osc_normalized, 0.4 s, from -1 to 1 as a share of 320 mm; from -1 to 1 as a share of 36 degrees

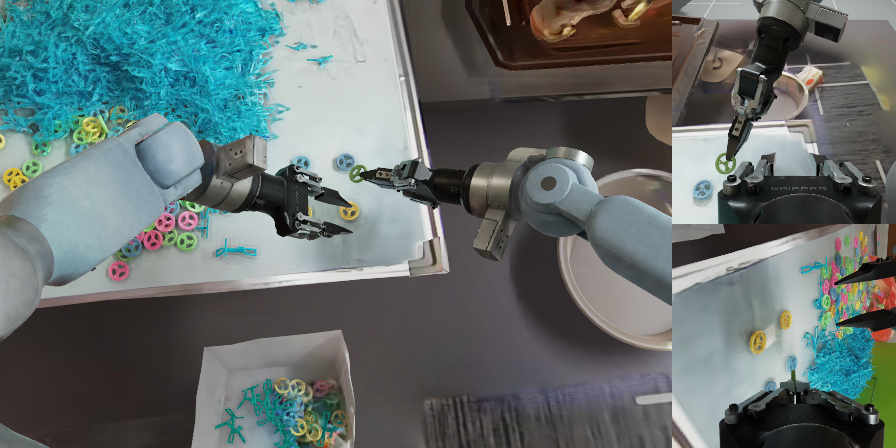R 592 -55 61, 41 75 -51, 17 49 86, 3. L 513 -17 110, -6 -72 -69, -100 9 0, 37. Camera 134 39 1158, 33 -4 -94, -11 -99 0

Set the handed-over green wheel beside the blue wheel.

[0.306, 0.021, -0.082, -0.140, 0.229, -0.448, 1.00, 0.000, 0.000, 0.000, 0.000, 0.000, 0.000, 0.29]
